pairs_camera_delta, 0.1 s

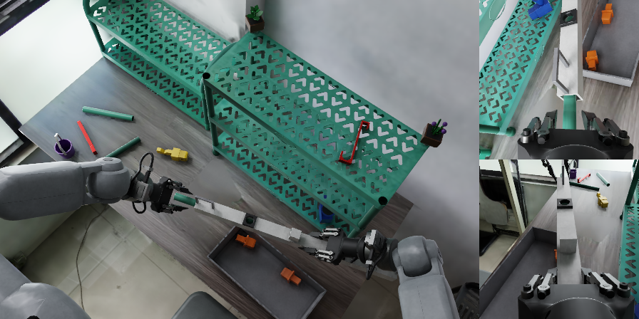R 172 224 1182, -74 3 67, 34 -85 41, 34. L -144 114 1216, 56 23 80, -30 95 -6, 40. Camera 1320, 0 -43 -90

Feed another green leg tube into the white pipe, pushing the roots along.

R: grip=-34 | L: position x=-8 y=-3 z=-15 rotation rx=-0.1 ry=-0.1 rz=-0.1 grip=+1
